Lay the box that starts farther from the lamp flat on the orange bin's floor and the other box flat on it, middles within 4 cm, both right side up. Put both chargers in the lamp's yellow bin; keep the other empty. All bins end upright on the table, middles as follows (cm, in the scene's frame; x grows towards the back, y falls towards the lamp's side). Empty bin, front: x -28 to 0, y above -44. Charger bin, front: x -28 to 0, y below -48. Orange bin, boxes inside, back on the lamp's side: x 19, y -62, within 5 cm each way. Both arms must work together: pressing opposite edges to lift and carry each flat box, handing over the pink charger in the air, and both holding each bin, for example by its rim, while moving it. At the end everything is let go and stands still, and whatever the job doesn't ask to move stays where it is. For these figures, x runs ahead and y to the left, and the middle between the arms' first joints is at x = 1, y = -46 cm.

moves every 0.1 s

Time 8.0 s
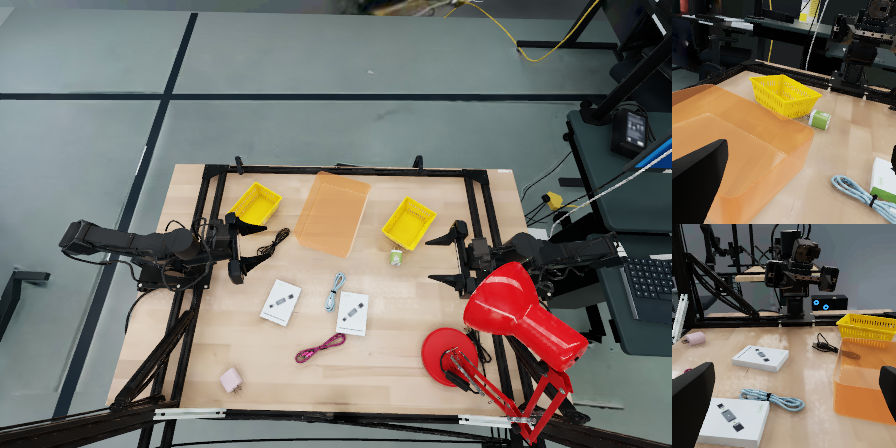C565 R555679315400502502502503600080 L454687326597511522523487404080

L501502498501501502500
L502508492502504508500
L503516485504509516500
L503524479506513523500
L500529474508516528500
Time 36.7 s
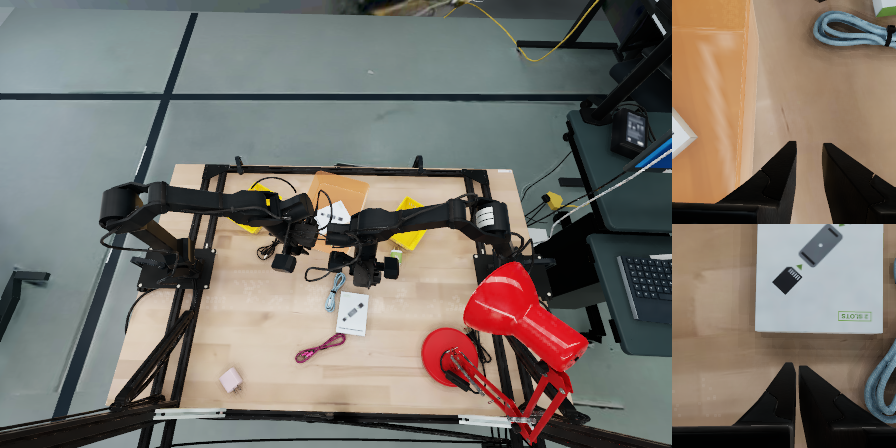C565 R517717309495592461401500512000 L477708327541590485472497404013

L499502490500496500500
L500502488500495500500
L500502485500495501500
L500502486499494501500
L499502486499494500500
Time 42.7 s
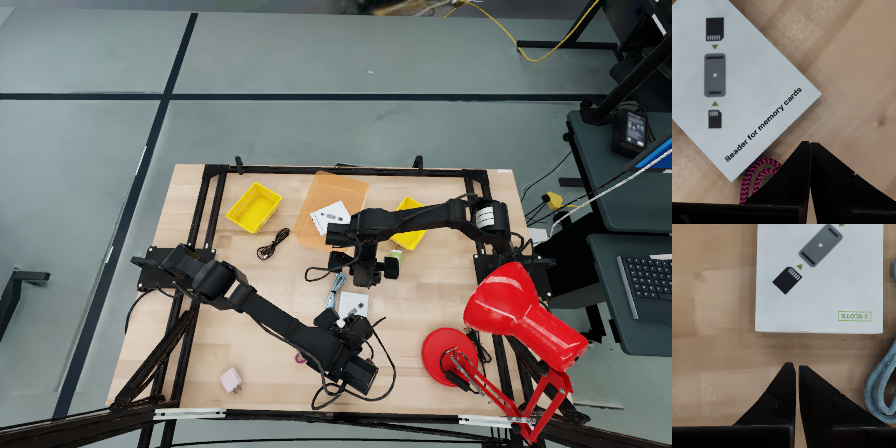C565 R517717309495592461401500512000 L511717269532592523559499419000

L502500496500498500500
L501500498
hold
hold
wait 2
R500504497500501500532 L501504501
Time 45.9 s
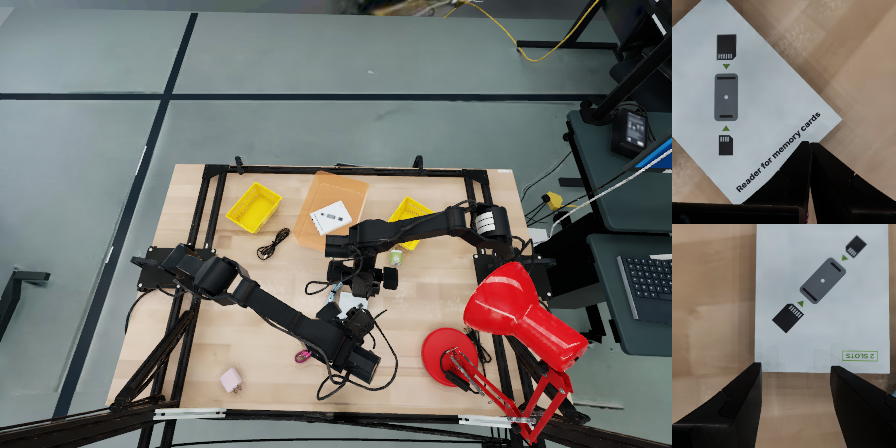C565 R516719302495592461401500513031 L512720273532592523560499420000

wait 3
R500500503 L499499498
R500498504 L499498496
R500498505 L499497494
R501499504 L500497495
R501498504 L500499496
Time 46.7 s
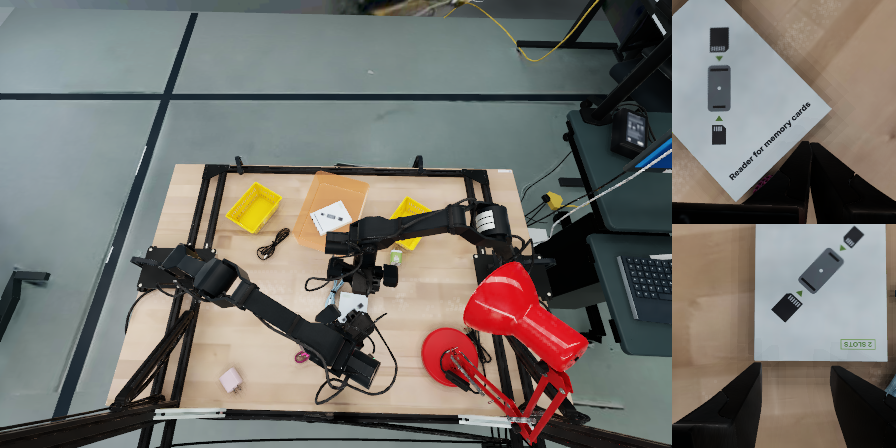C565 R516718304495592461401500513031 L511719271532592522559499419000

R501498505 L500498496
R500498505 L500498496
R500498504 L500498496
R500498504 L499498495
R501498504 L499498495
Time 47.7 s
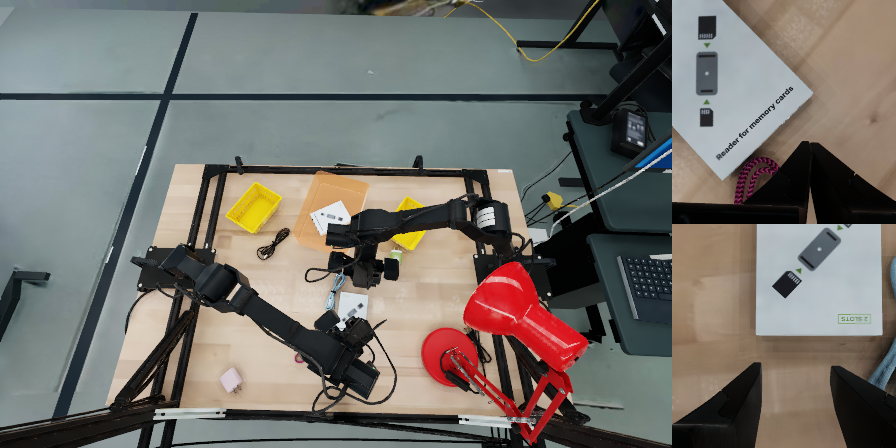C565 R517717308494592461401500513031 L511717268532592523559499419000

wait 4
R499504495 L501505504501500498500
R498507491499500501500 L501509508502500497500
R499507492 L501508506502500498500
R499508494498500500500 L501507505502500498500
R498509494 L501508506502500497500
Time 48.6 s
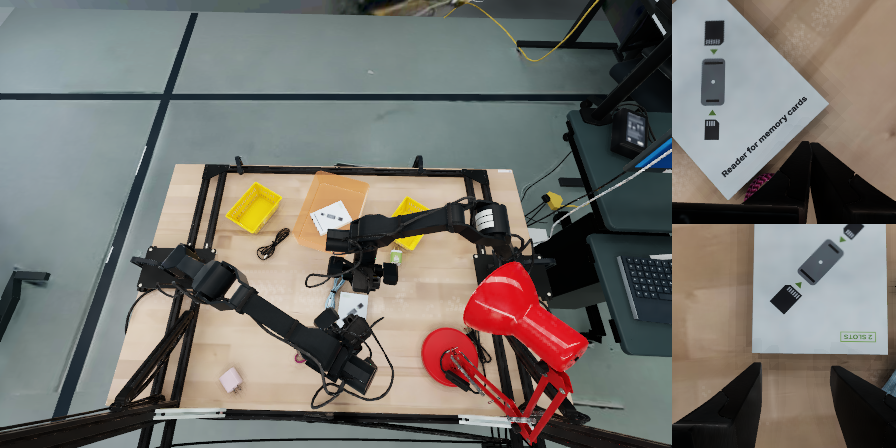C565 R516720305494591459401499513031 L511721271536590525560499420000

R498510493498501500500 L501510507502500497500
R499508493 L501508505
R500508496 L500507503501500499500
R500508498 L500508502
R500508499 L500508501
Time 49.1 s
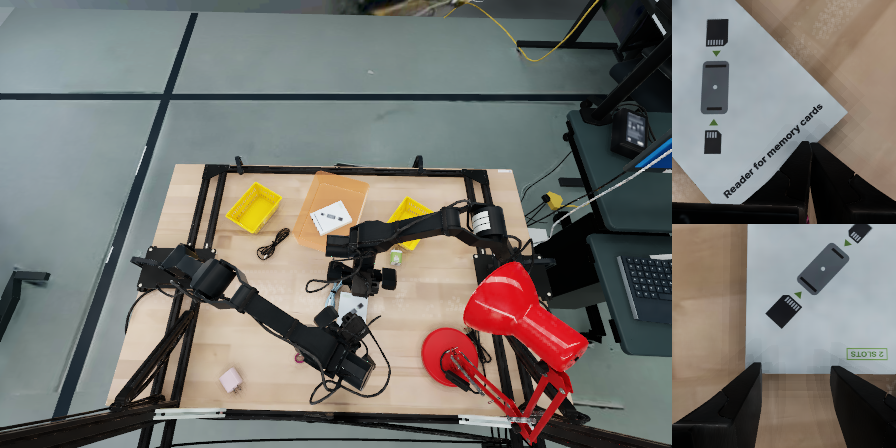C565 R516724303493590458401499514031 L511725273538588527560499420000

R500508499 L501507500
R500507499 L500506500
R500505501 L500506498
R501505503 L499506497
R501506503 L499506498
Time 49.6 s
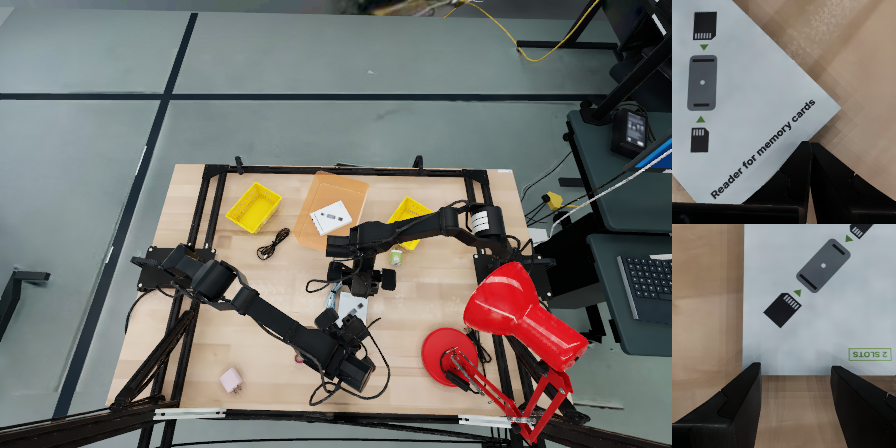C565 R516725303493590457401499514032 L512726271539588527559498419000

R501505503 L499505499
R502505503 L498505498
R502505504 L499502497
R501504504 L500500496
R502505501 L500500500
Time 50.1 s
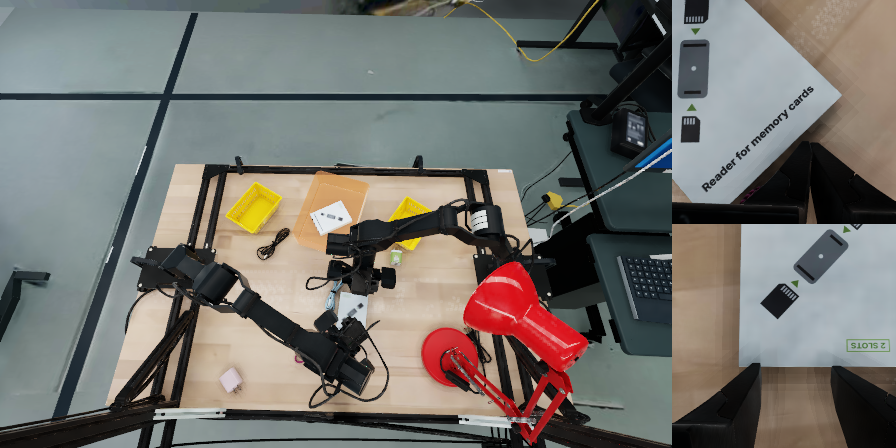C565 R516726304493590457401499514032 L511728271538588527559499419000

R501504498 L501500503
R499501496 L500500504
R499500495 L501500504
R499500495 L501500504
R500500496 L501500504
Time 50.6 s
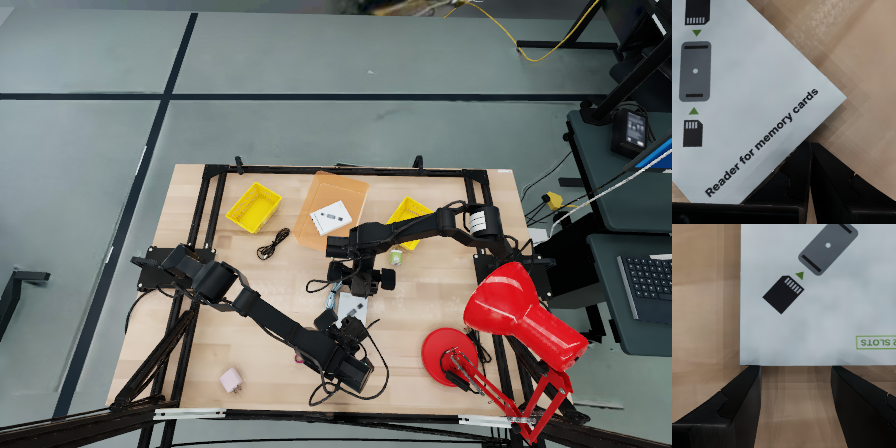C565 R516727304493591459401499514032 L511728271538589526559498419000

R500500496 L501500505
R500500494 L501500506
R500500495 L501500505
R500500496 L502500504
R500500496 L502500504
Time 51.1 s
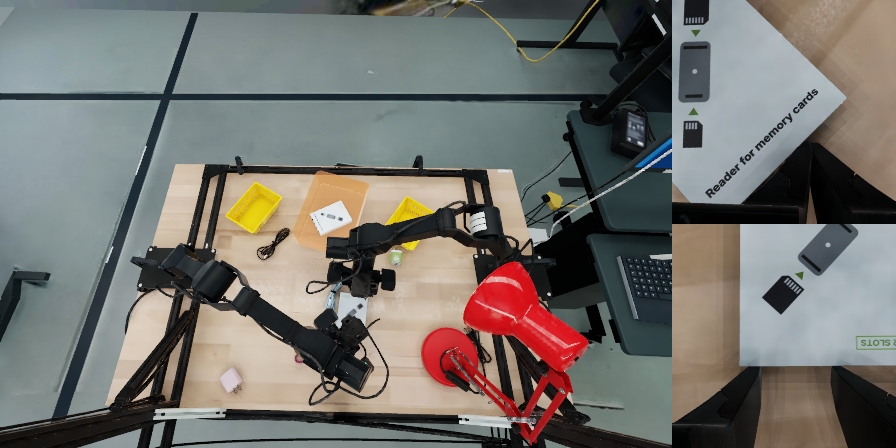C565 R516727304493591460401499515032 L511728271538589525558498419000

R500499496 L502500504
R500500497 L501500505
R500500496 L501500505
R500500496 L501500505
R500499496 L501500505
R500500497 L501500505
R500500496 L501500505
R500499496 L501500505
R500500496 L501500505
R500500496 L502500504
R500499497 L502500504
R500500496 L501500505
R499499496 L501499505
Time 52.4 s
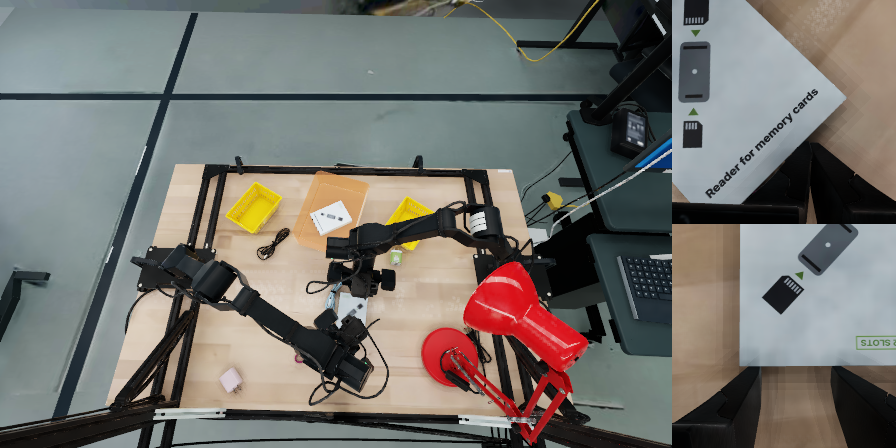C565 R516727304493591460401499515032 L511728271538589525558498419000

R500497496 L501497505
R500494496 L502495505
R500490496 L501492505
R500487496 L501488505
R500486497 L501486505
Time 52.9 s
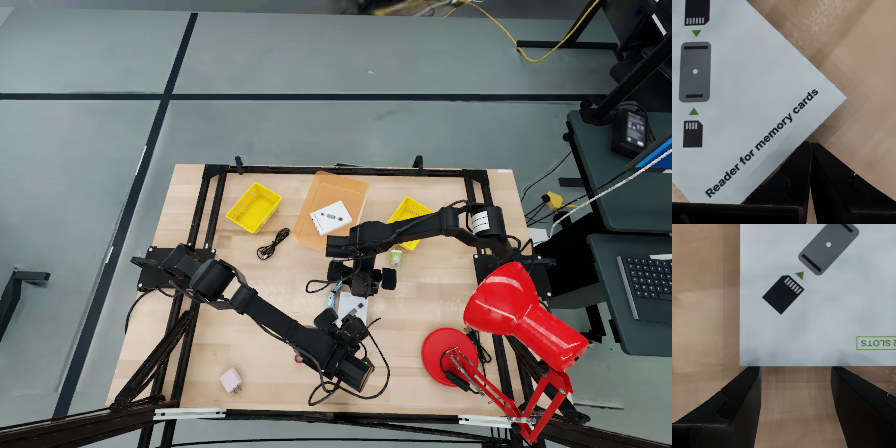C565 R516724304494591460401500514032 L511725271538589525558497419000

R499484496 L501485505
R499484496 L501486505
R500490497 L502491505
R500496497 L502496504
R499499496 L501499505
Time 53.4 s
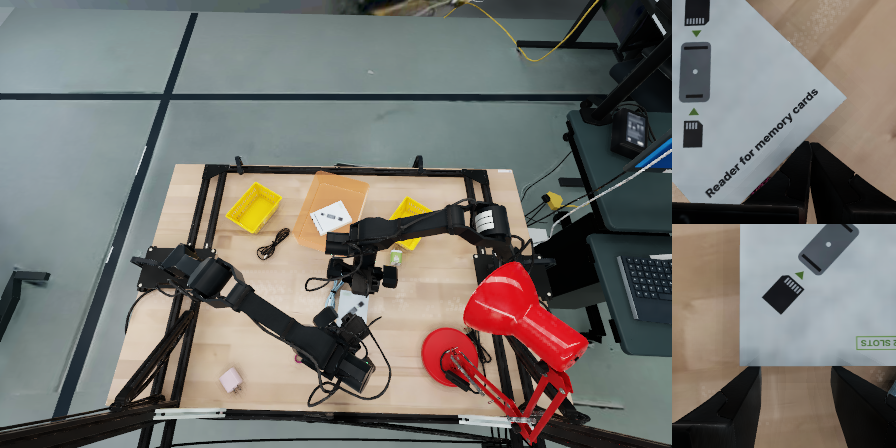C565 R516719304494591460401499515032 L511720271538589525558498419000

R499499496 L501500505
R499499496 L502500505
R500499496 L502500505
R500499496 L502500505
R500499497 L501500505
R499499497 L501500504
R500499496 L501500505
R500499496 L502500505
R500499496 L502500505
R499499496 L502500505
R499495500498501500500 L500496509502500499500
R500491505498503500500 L498492514502502499500
R499489507499504501500 L496491516
R500490506499504500500 L496491516501502500500
R500490506498504500500 L497491516501502499500
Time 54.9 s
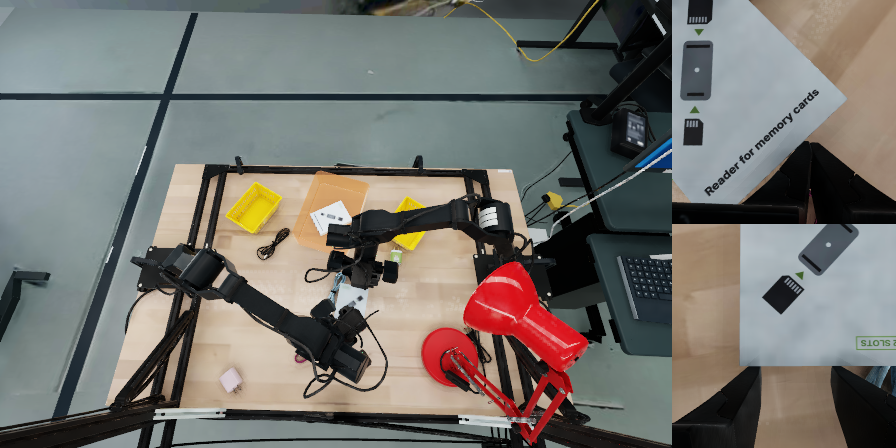C565 R516716308491591459402500521032 L509717275540589524555498416000

R500492504498503500500 L498493513
R499492504499503501500 L498493513501502500500
R499490505499504501500 L497492514501502500500
R499489507498505501500 L497491516501502499500
R499490506498504501500 L497491516502502499500
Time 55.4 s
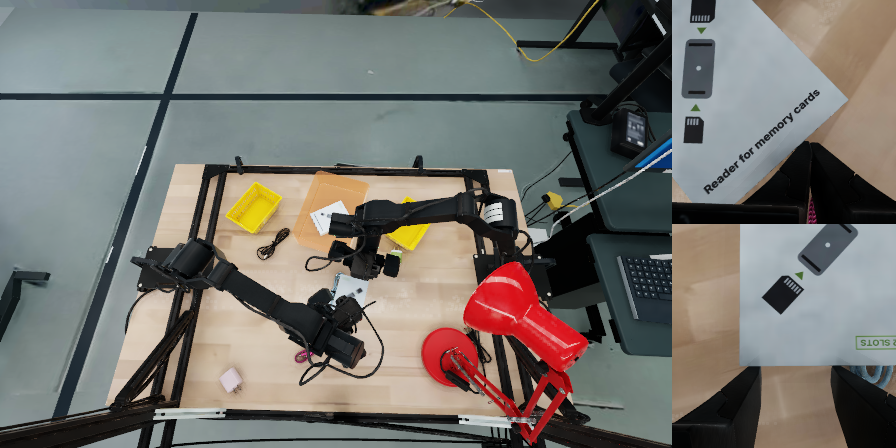C565 R516712312488591459404500528032 L507713280541588522551498414000

R499490506498504501500 L497491516
R499489506499504501500 L497491516501501499500
R499489506499504500500 L497491516501502499500
R499491504499503500500 L498492514
R499493505499504501500 L497494515501501500500
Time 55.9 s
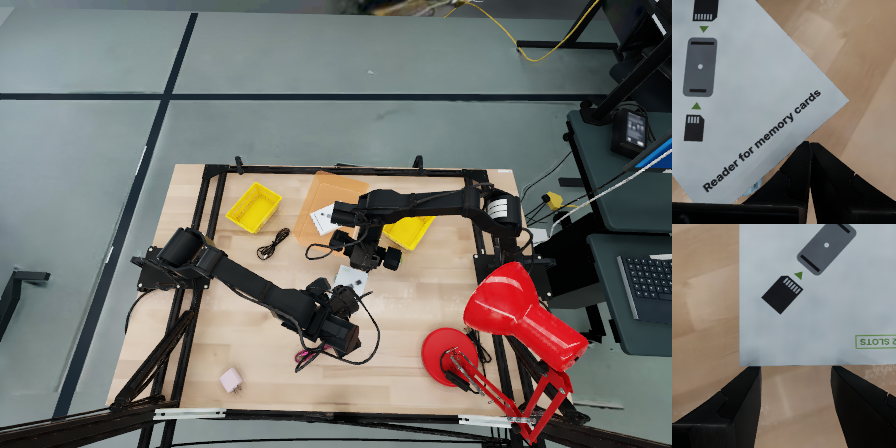C565 R516708316485590460406500535032 L504709285542588520547498412000

R498494506499505501500 L496496516
R499495508499505500500 L496496519501501500500
R498494508499505501500 L496496518
R498494508499505501500 L497495518501501499500
R498495507499505501500 L497495518
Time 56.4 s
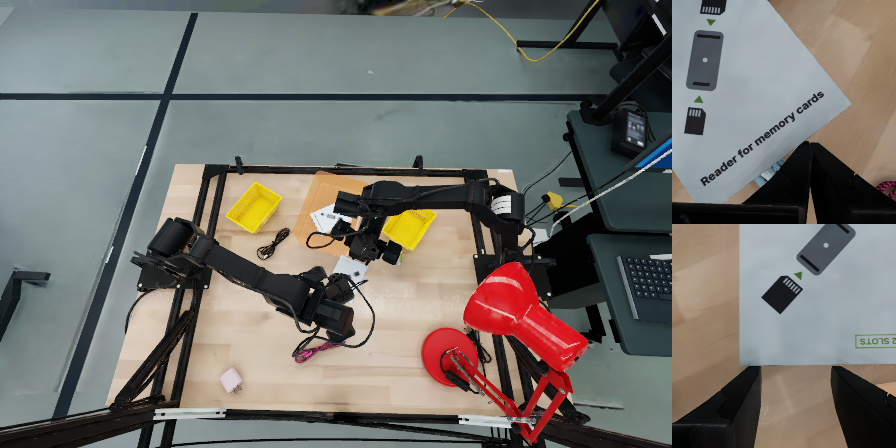C565 R515706322481590462410500544032 L501708292542589519544498410000

R498495507499504501500 L497495518501501500500
R498496507499505501500 L497497518
R498497507499505501500 L497498518
R498498507499505500500 L496499519501500500500
R498498507499505500500 L497498518
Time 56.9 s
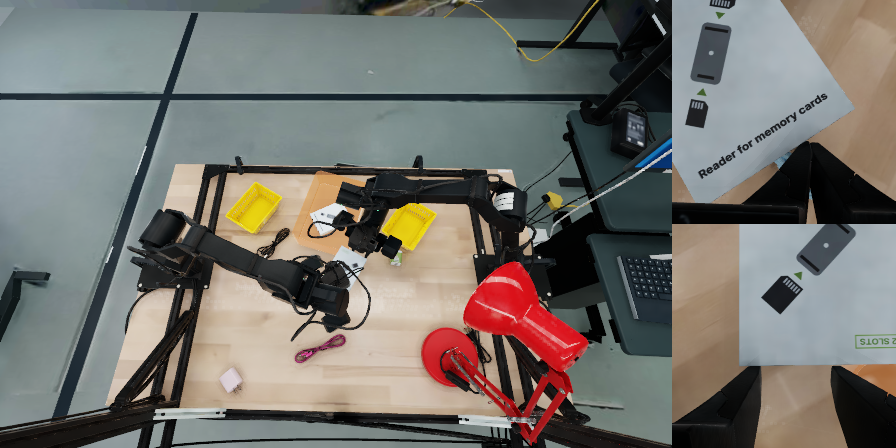C565 R515705327478591464415500552032 L499707299542589518542498409000

R497498507499505501500 L497499518
R497499507499505501500 L497499518500500499500
R497498507499505501500 L497498518
R497498503 L499498513
R497498503499503501500 L499498513501500500500
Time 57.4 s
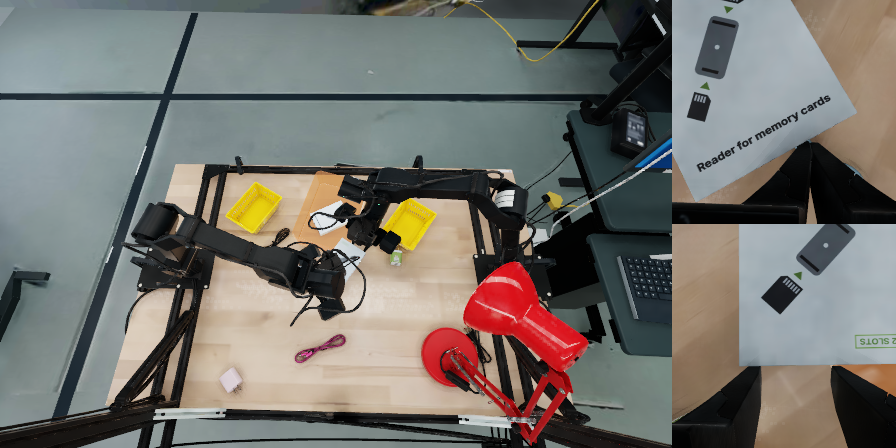C565 R515705332475591466420500560032 L496707305541590516541498409000

R497498505499504501500 L498498516
R497498507499505501500 L498498518
R497498507500505501500 L498498518
R496498506500505501500 L498498518501500499500
R496498507499505501500 L498497518
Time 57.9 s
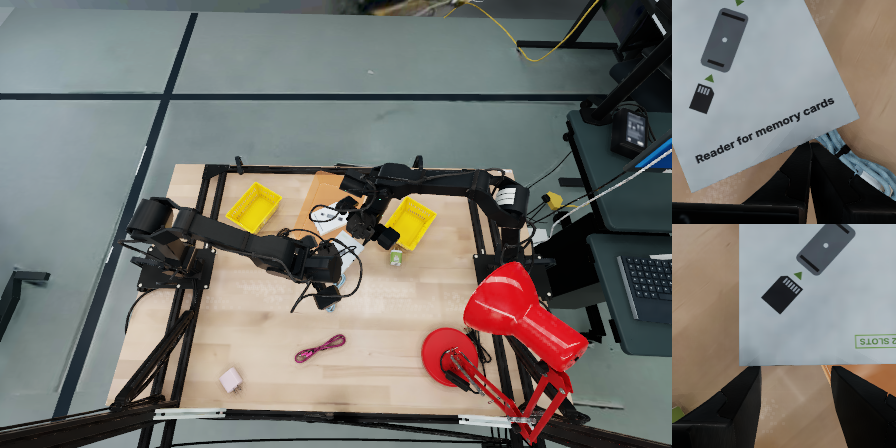C565 R514705337472591470426500567032 L493707312540590516540498408000

R497497507499504501500 L498497518501500500500
R496497503 L499497513
R496498502499503501500 L499497513500500499500
R496498504499505501500 L499497515500501499500
R496498507499506501500 L498497518
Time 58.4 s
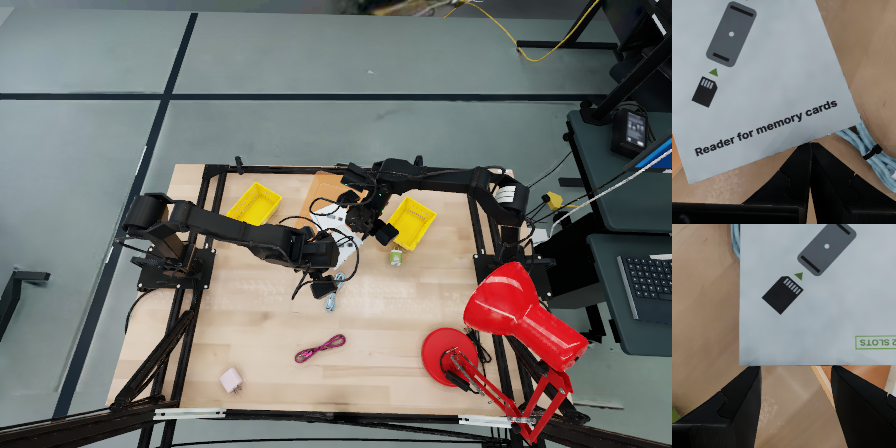C565 R514705341470591472432500573032 L491707318539591514538498408000

R496497506499505501500 L498496517501501499500
R495497506500505501500 L499496517
R495498505500505501500 L499497517501501499500
R496499505500504501500 L499497515
R496498505499504501500 L499496515500501499500
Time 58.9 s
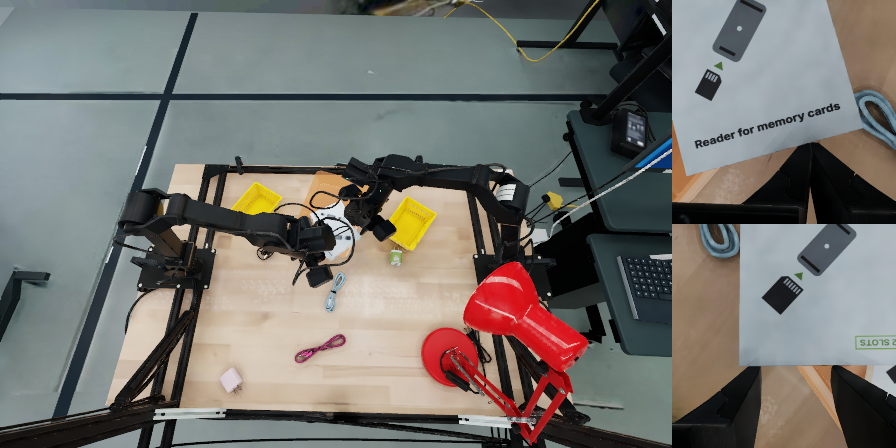C565 R513705346468592476439499579032 L489707324538592513536499407000

R495497505499505501500 L499496516500502499500
R495498506499506500500 L499496517
R495499506500506500500 L499497517501502500500
R495498506500505501500 L500496516
R495497506500505501500 L499495517501501499500
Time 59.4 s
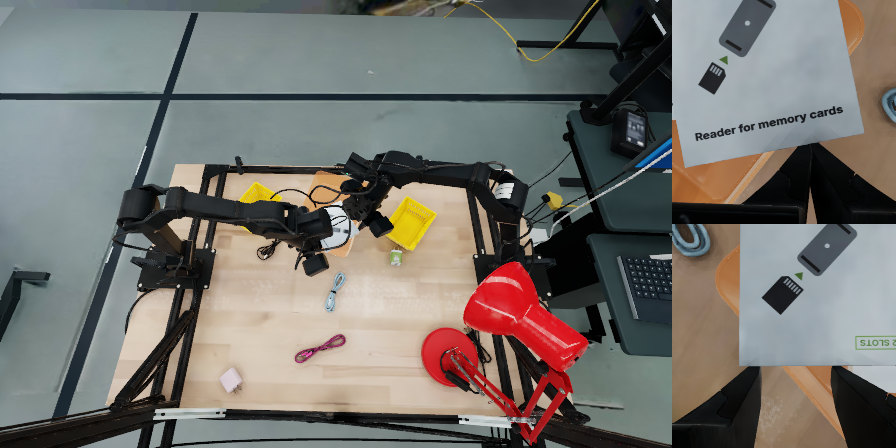C565 R512705350467592480448500586032 L486707332536592511533499406000

R495497503500504501500 L500496513
R495498503500504501500 L501496513501501499500
R495498504499505501500 L500496514500502499500
R494497506499505501500 L500495516
R494497506500505501500 L500496516501502499500
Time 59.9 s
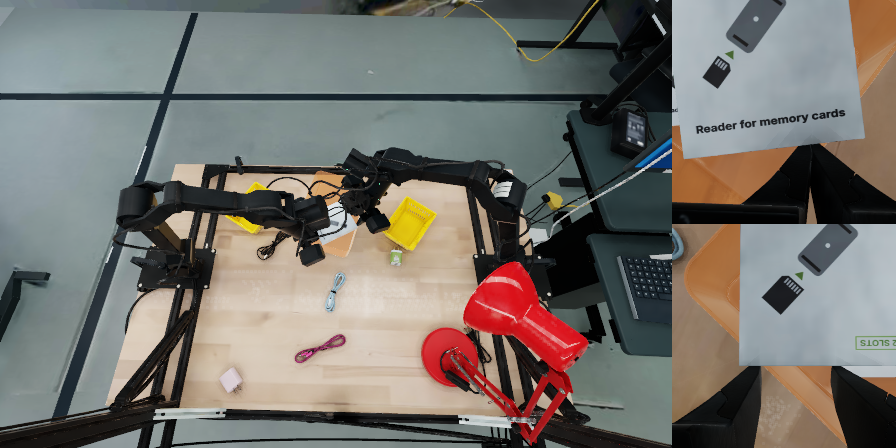C565 R511705354466593484457500590032 L484707338535593510531498405000

R494498506500505501500 L501495516501502499500
R494498506500506501500 L501495516500502499500
R494498503500504501500 L501495513
R494498504499503501500 L502496513501501498500
R494499506499503501500 L502496515501501498500
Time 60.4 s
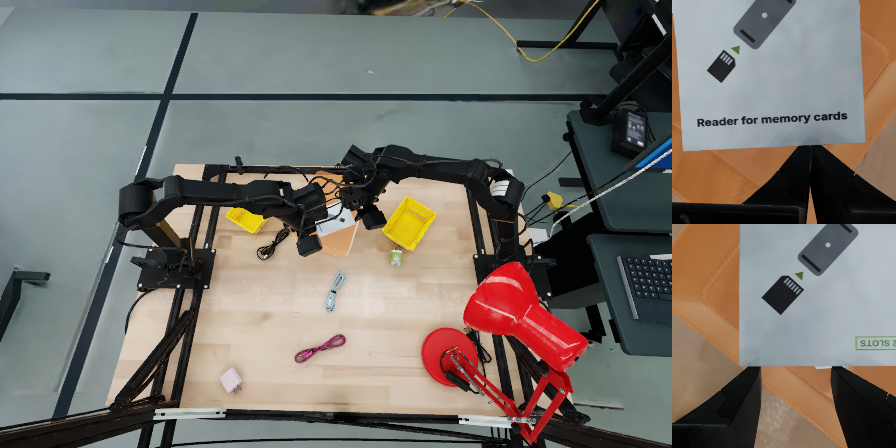C565 R510705358466593488465500594032 L482707344534594509529498404000

R494499507500504501500 L501497516
R494499507500504501500 L501497515500502499500
R493498508500504501500 L501497515
R493499506500503501500 L502496515
R494501507500499502500 L503500512501498498500
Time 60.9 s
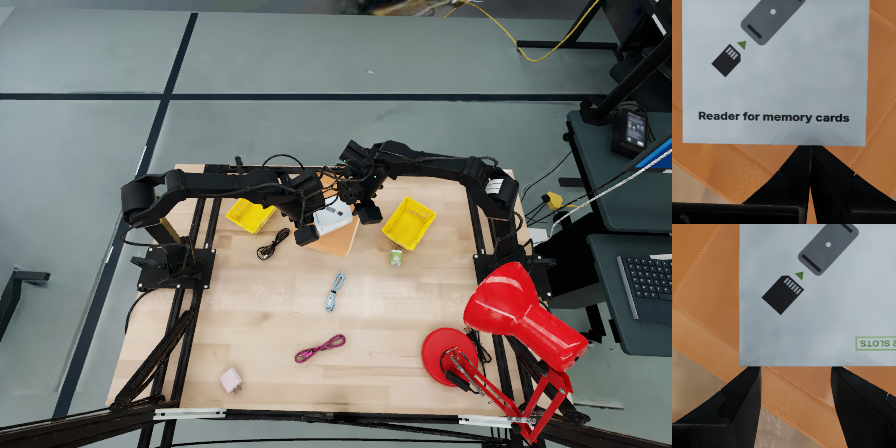C565 R509706363466594491472499596032 L480708351533594508527498404000

R494505508500495502500 L505502510501496498500
R493506509500494501500 L505504509501494498500
R493506508500494501500 L505504509500494498500
R493505509500494502500 L504504508500494498500
R493508507500491502500 L506506505501492498500
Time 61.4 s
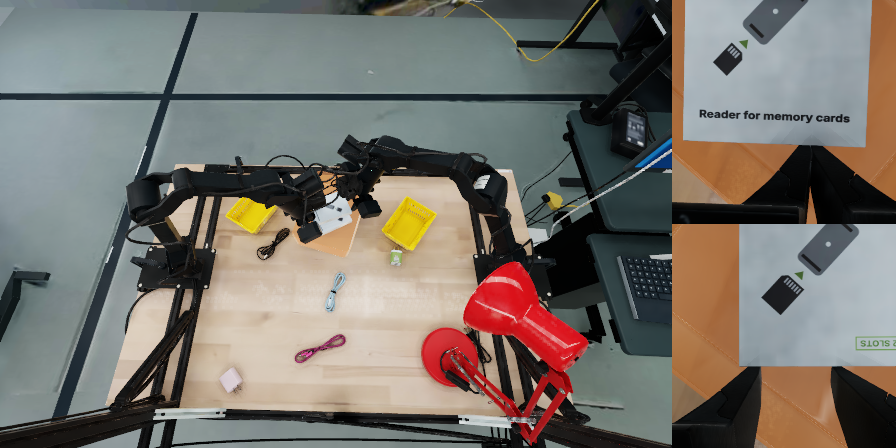C565 R508710369467593488464499593032 L480712355532594511537499407000

R494509505500488501500 L508508502501490498500
R494510504500487501500 L509509499500489498500
R494507502500490501500 L507505500500491498500
R493507501500490501500 L507505500501490498500
R493509501500488501500 L508508498501489498500
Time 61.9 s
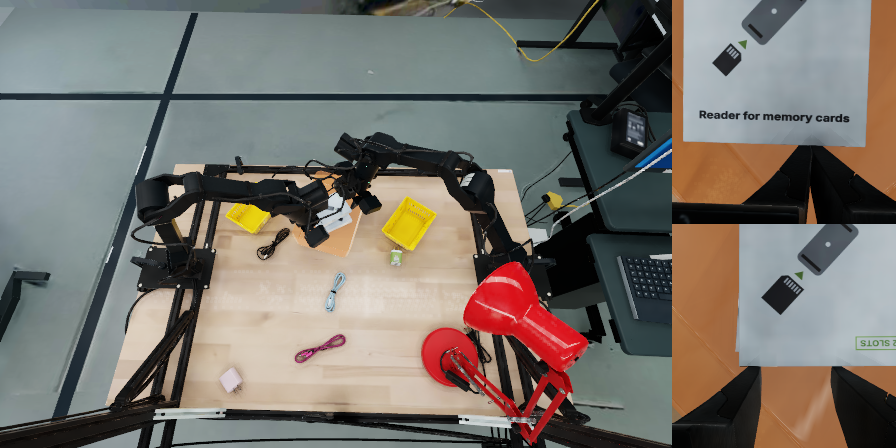C565 R507715372470594482448499585032 L482718354529594517552499415000

R493511502500486501500 L510510497501487498500
R495506499499490501500 L508504499500492498500
R495507499499491501500 L508503501500491498500
R493509500500489502500 L509506500501489498500
R494508499500490501500 L508505500501491498500
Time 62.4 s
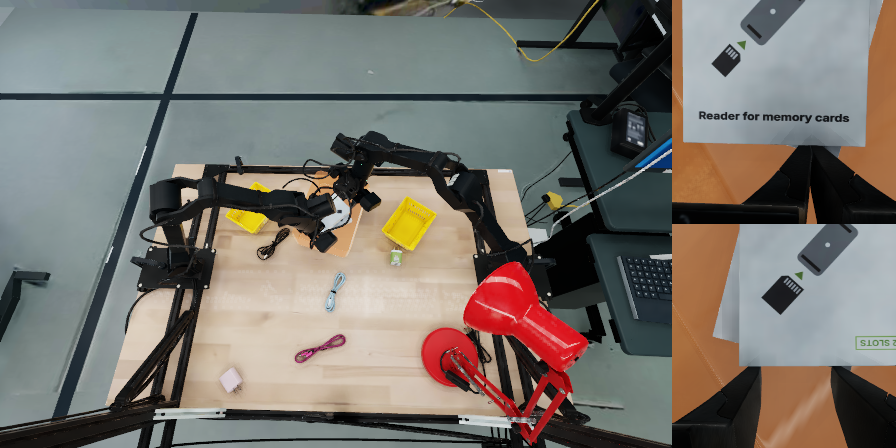C565 R506720375473593477433499574032 L484723352526594522567500425000

R496504498499494501500 L505501501501495498500
R498501498499497501500 L503499501501498498500
R500501499 L500499499
R501501500 L499499498
R502497500499501501500 L497495499500501499500
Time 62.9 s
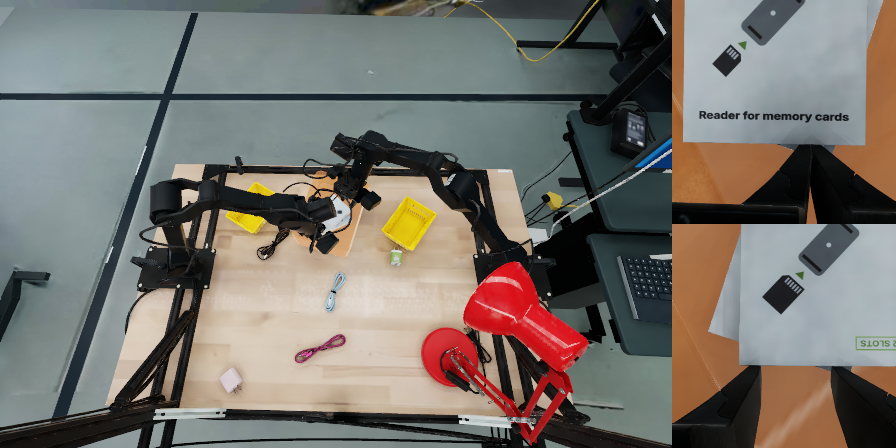C565 R506721375473593474430499572032 L485723351527593525569499427000

R504493501499503500500 L496491499500502499500
R503489498500505500500 L496488500500505499500
R503487497500507500500 L496487501501507500500
R503486497500508500500 L496486502501508500500
R503486496499508500500 L496486502500508500500
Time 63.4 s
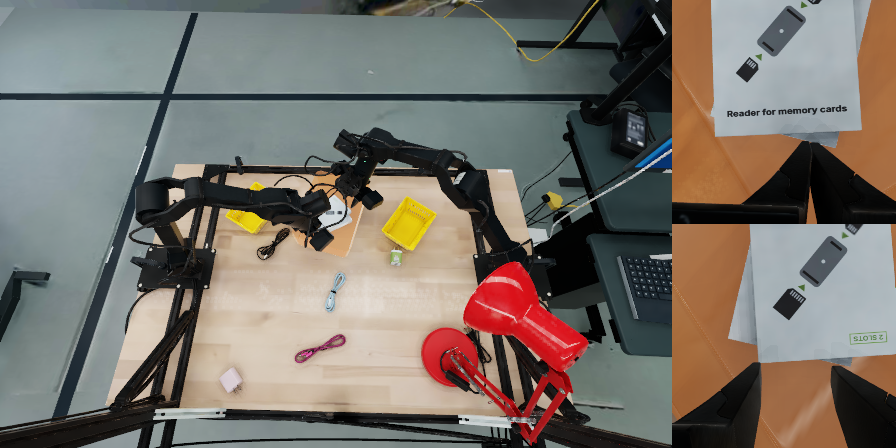C565 R507715374470592477438499578032 L483717352530592523562499421000

R503490497500506500500 L497490502500507500500
R502490496500507501507 L497490503500508500520
R503490495499509501507 L496488504501509499520
R502487494499511501505 L495486505501510499515
R503488495499510501500 L495488503501510499500
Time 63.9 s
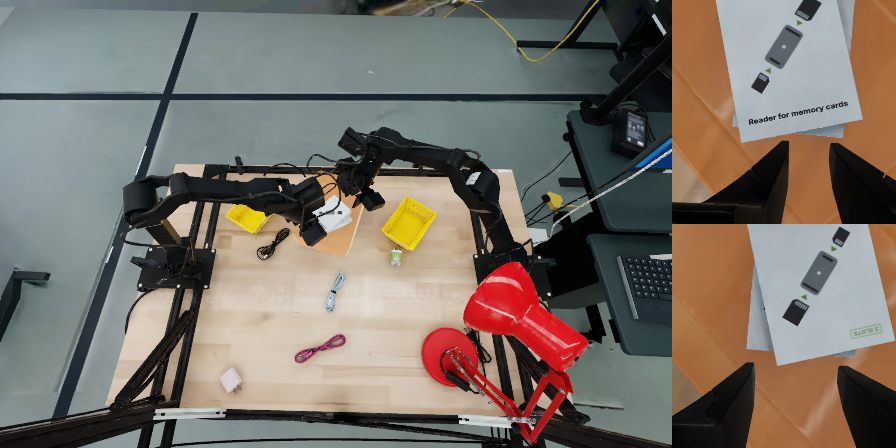C565 R509709371466592481450500587039 L480711354535592518549499413020

R503488495499510502510 L495488504501510499527
R503489494499511502510 L495487505501511499527
R503489493499512502506 L495487506501512499517
R502491495499509501500 L497490504501509499500
R502491495499508501507 L496490503501509499520
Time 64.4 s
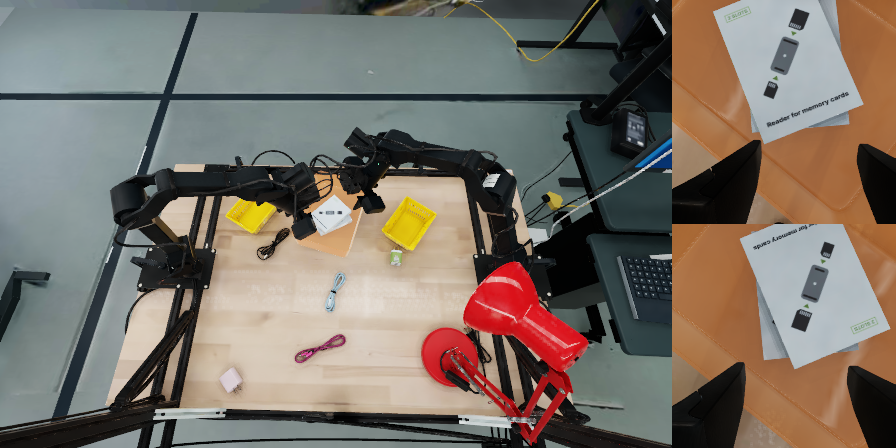C565 R510704369461591486466499594049 L478706356539591513533499406051

R503490494499510502507 L495489504501511498519
R502491495499509502505 L496490504500509498511
R501496498499505501500 L499495502500504499500
L501498500
hold
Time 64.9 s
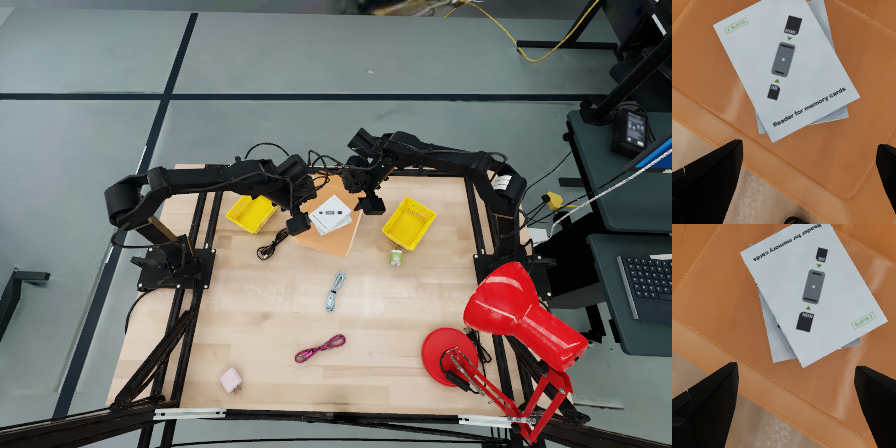C565 R510701367458590489475500597055 L476703357541591509524498403065

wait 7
L501500497500501500500
L503501489499503501500
L506503477499506502500
L509504465498508503500
L509507454497510504500
